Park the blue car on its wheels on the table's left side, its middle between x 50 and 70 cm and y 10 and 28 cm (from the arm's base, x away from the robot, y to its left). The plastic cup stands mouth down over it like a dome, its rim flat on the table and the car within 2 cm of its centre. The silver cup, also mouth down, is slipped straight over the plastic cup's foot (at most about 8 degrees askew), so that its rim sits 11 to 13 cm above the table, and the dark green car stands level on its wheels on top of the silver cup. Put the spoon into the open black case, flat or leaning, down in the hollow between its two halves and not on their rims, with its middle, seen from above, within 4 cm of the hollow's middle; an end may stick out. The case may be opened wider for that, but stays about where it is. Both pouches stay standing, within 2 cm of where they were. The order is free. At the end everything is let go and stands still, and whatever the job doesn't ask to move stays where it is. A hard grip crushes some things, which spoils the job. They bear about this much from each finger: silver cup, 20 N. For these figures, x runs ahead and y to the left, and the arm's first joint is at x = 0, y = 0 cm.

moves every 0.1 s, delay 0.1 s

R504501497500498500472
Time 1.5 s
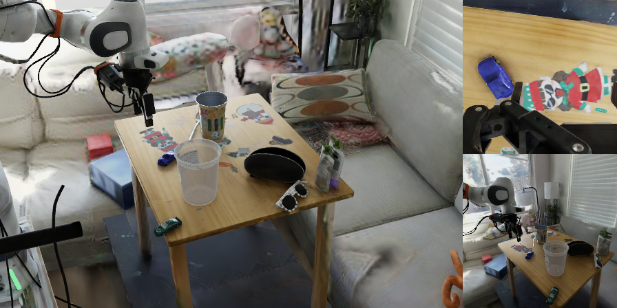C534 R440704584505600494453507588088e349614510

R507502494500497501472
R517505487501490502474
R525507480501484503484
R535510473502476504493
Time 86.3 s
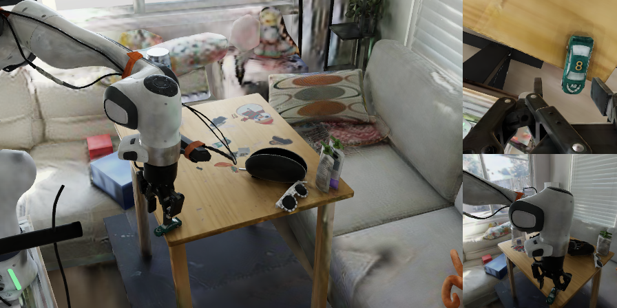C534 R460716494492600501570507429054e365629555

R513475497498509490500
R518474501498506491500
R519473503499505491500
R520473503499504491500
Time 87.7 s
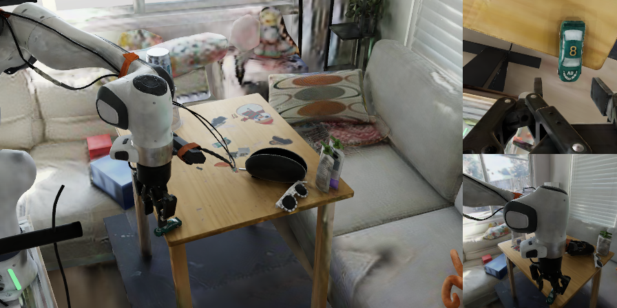C534 R459715492495600500564503424054e363631558

R514480503500502494500
R514481503500502494500
R514481503501502494500
R514481503501502495500
R514481503501502495500
R514481503500502495500
R514481503500502495500
R514481503500502495500
R514481503500502495500
R514481503500502495500
R512483503501502495500
R508488502501501497500
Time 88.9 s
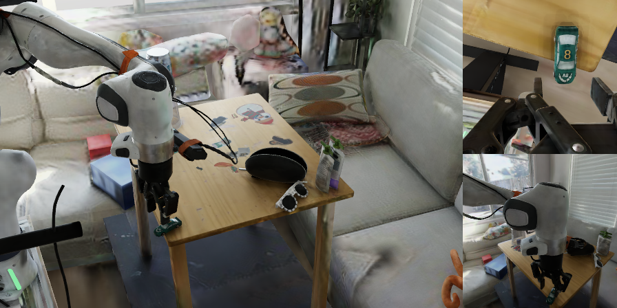C534 R462712492498600499564501423054e363631559

R503494502
R500498502
R499499502
R499499502
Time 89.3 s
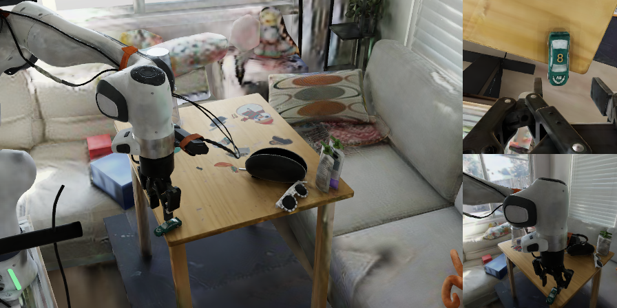C534 R463710492500600499563499423054e363632559

R499499502
R499499502
hold
hold
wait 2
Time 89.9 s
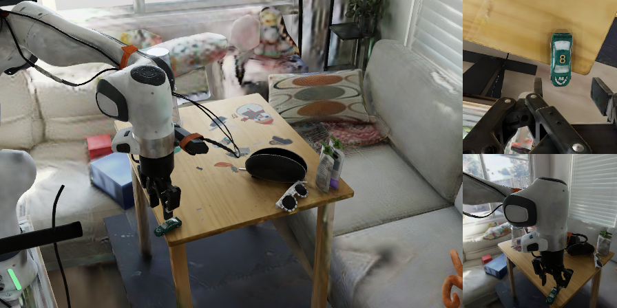C534 R463710493500600500563500423054e363632559

hold
R502505500
R504510501
R507522502500499500500
R509534503
R508538501
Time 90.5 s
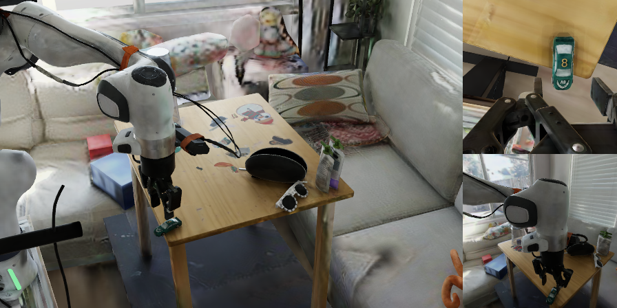C534 R464712494500600501563501423054e364632559

R506538498499498500500
R504531496
R503524495
R503517496
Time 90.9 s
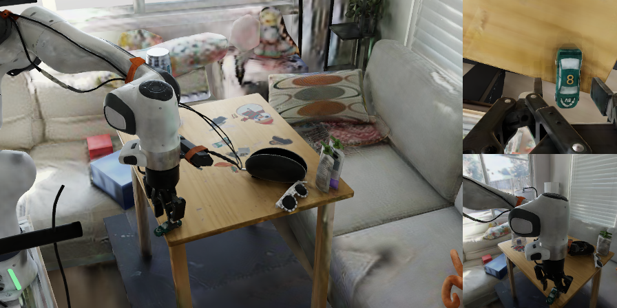C534 R465721495498600500563501423054e366633560

R503513496
R503510496
R503509496
R503509496500498498460
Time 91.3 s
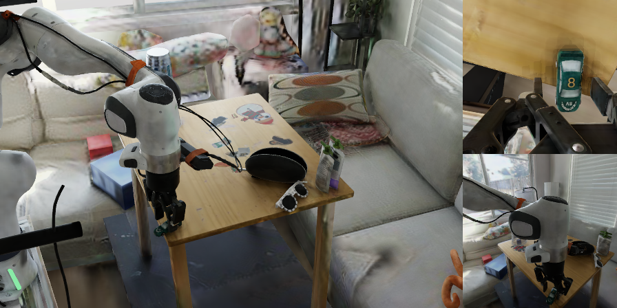C534 R465722495499600500563501423054e366632559

R503509496500498498460
R503509496499498499462
R502509496499498499472
R502509496499498499481
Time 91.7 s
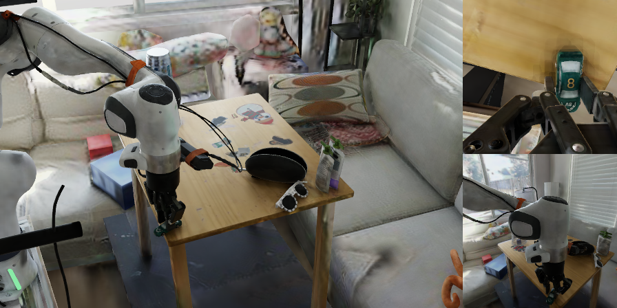C534 R465722495499600501563501422029e366632559

R502509496499498499488
R502509496499498499489
R502509496499498499489
R501509497
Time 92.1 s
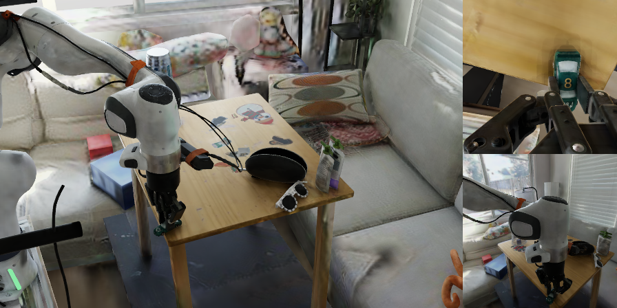C534 R465722494500600500563500423025e366632559

R499509498
R498509499
R497509499
R497509500
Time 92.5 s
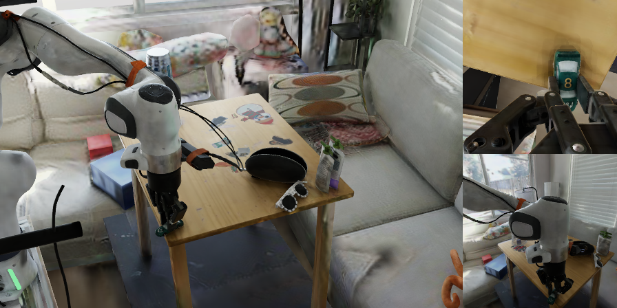C534 R466722494501600499564499423025e366632559

R496509500
R496509500
R496509500
R496509500
R496509500
R496509500
R496509500
R496509500
R496509500
R496509500
R496509500
R496509500
R496504500
R496498500
R495485506501498501490
R494472512
R492456532501496501490
R490443549500494501490
R488436566498492501490
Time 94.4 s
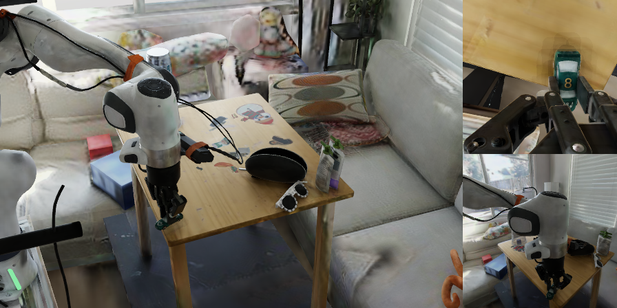C534 R466717498501600503565501424025e363632559

R485433575496492501490
R482434579495491501490
R481435579494491501490
R480437578495491501490
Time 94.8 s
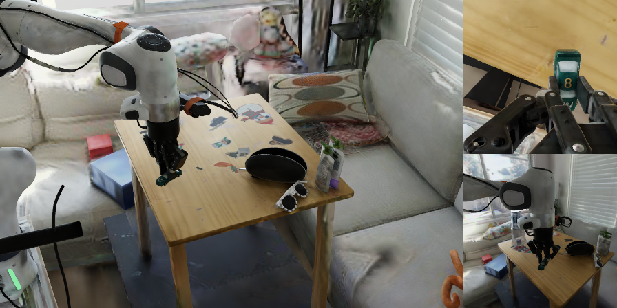C534 R464700522501600504573502432025e352635564

R480438578496491501490
R481438578496491501490
R481438579497490501490
R481439580498490502490
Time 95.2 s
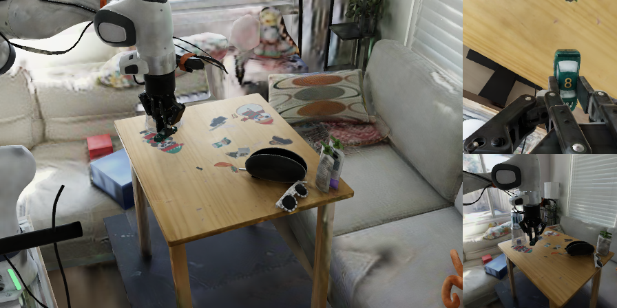C534 R461685546501600502581500441025e344638566

R481440581498490502490
R482442584499490502490
R483444588499490502490
R483446591500490502490
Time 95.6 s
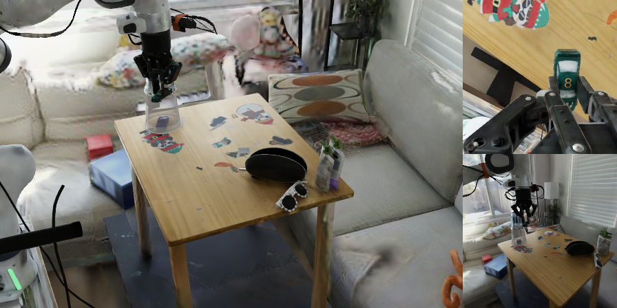C534 R457670570502600499587498452025e343638565

R483447593501491503490
R483453591501492503490
R484458589501493504490
R485474576500494504490
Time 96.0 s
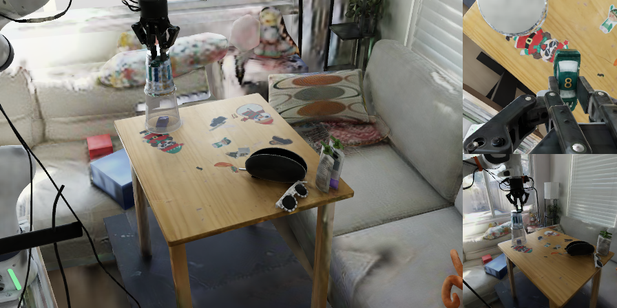C534 R454658597503600500592497461025e348635564

R485488565500496503490
R487501542499498503490
R487509525499499503490
R488508512499500503490
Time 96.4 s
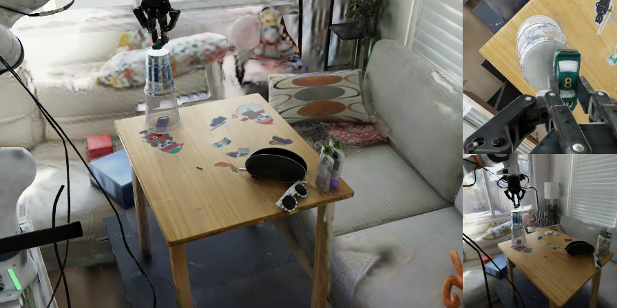C534 R452656616502600501594498467025e356635563

R491504507
R492502505
R492502505
R492502505
R492502505
R492502505
R492502504
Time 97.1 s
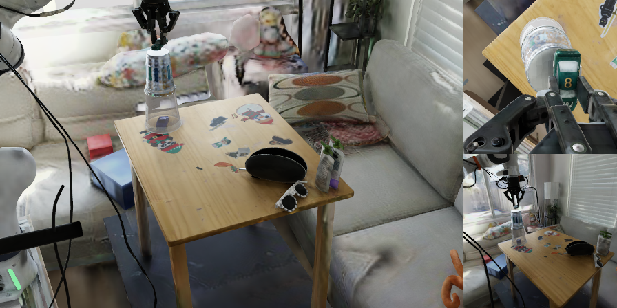C534 R451657617502600501595499468025e356635564

R493501503
R494500501
R495499500
R495499500
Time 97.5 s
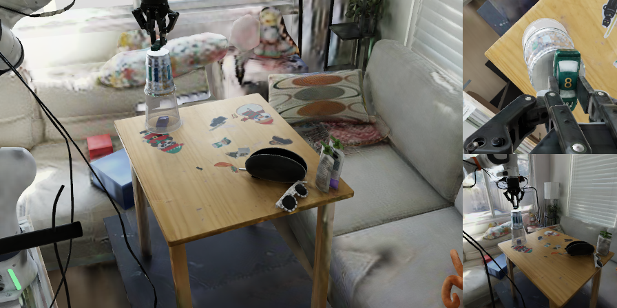C534 R451657617501600501594500467025e356635564

R495499500
R495499500
R496498500
R497498501
R498499500
hold
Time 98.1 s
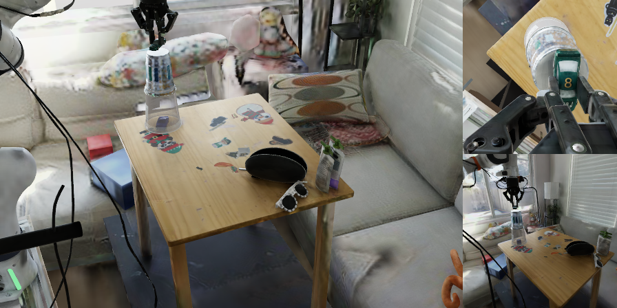C534 R450657617500600500594500467025e356635564

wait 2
R499502499
R500504498
R500509498
R501514497
R501516497
R503516498
R505514498
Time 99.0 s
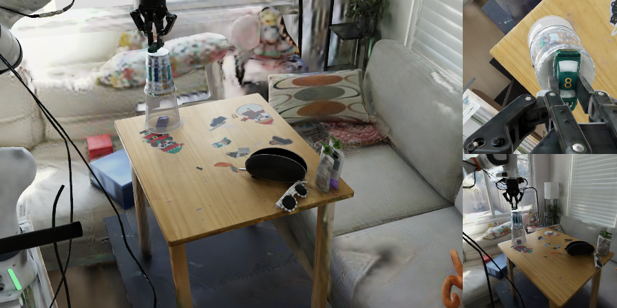C534 R448660617498600500594502466025e355635564

R506512498500500496490
R507509498500500496490
R507507498499500496490
R507506497499500496522
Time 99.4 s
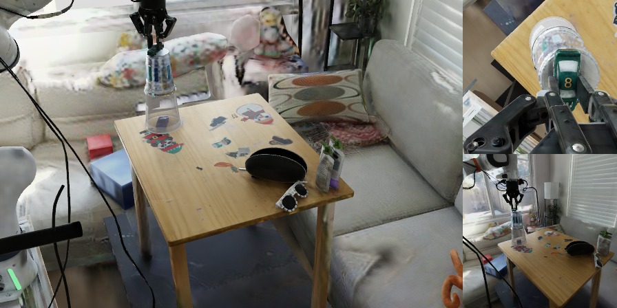C534 R448661618498600501594503466025e354635564

R507507497499500497522
R507507497499500497522
R508506497499500496513
R508506497499500496505
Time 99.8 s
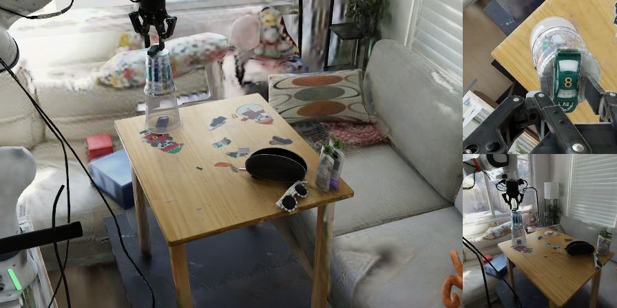C534 R448661618498600501594503466045e353635564

R507505497499500496500
R507505497499500496500
R508505497499500496500
R508505496499500496500
R508505496499500496500
R508504496499500496500
R508504496499500496500
R507504496499500496500
R507504496498500496500
R507504496498500496500
R508504496498500496500
R508504496498500496500
R508504496498500496500
R508504496498500496500
R508504496498500496500
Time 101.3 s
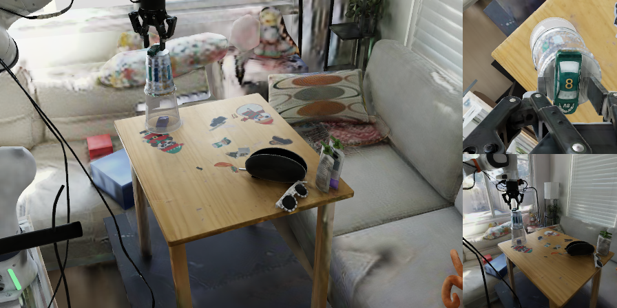C534 R448662618498600502594503466047e353635564

R507504496498500497500
R505503496
R503502496
R502501496
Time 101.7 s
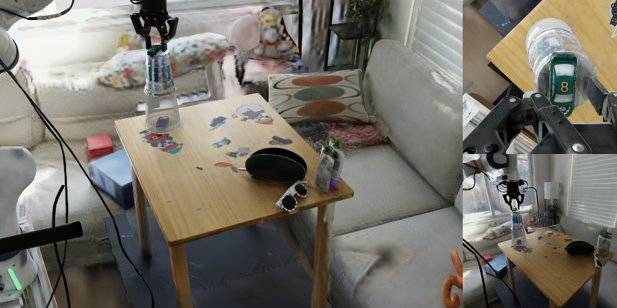C534 R449663618500600500594500465047e353636565

R502500496
R502500496
R502500497
R502500497
R502500497
R502500497
R502500497
R501500497
R501500497
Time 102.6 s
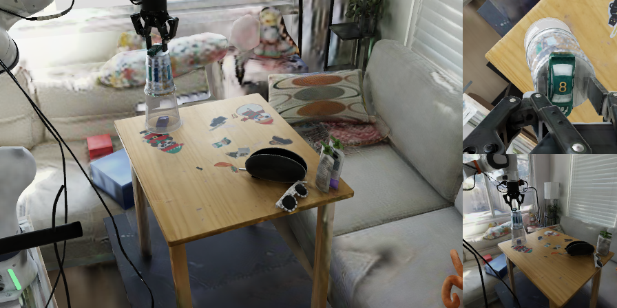C534 R450663617500600500594500466047e352636565

R500500498
hold
hold
hold
R500497498500500499527
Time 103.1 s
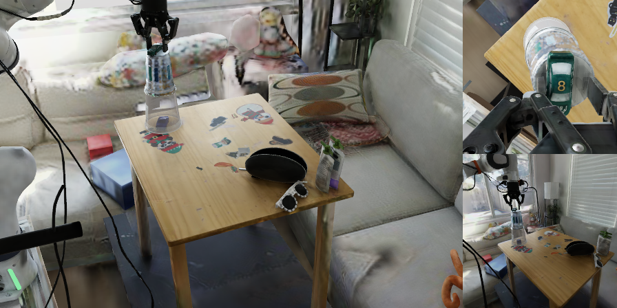C534 R450663617500600500594500466047e352636565

R500493499500500500527
R498485497500500500525
R497478497500500500516
R491468492500499501508
